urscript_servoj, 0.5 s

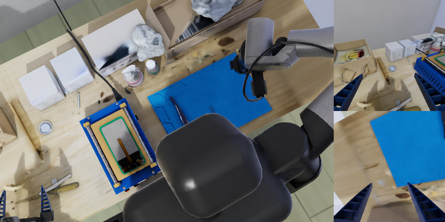R joints -70 -97 87 -128 105 -66 -16, 260 -361 119, 0 -15 -99, 33 93 -14, 69. L joints 28 14 53 -109 -69 -75 -12, 248 406 203, 90 -37 -24, -38 -92 0, 101. Camera 77 45 1381, 15 -8 -99, -49 -87 0
servoj([-1.2206, -1.6949, 1.5206, -2.2291, 1.8364, -1.1595, -0.2788]) # right
rq_move(80) # right
servoj([0.4913, 0.2506, 0.9197, -1.9026, -1.2036, -1.3130, -0.2142]) # left
rq_move(0) # left

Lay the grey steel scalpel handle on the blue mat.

servoj([-1.2613, -1.7678, 1.4906, -2.1526, 1.7575, -1.2195, -0.3367]) # right
rq_move(77) # right
